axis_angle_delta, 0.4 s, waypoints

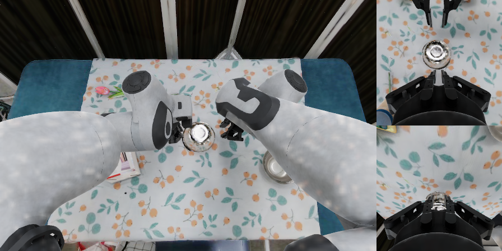R 527 -117 72, -4 36 -93, -99 -12 0, 30. L 505 42 79, 1 -26 -97, -99 -12 2, 16. Camera 224 -1 843, 37 2 -93, 7 -100 1

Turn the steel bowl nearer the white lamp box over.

right position: 0.8 0.8 -0.5; rotation: 0.91 0.05 0.41 2.3; gripper: 3.0
left position: 0.4 -0.2 -0.2; rotation: -0.54 -0.60 0.59 1.4; gripper: 1.6
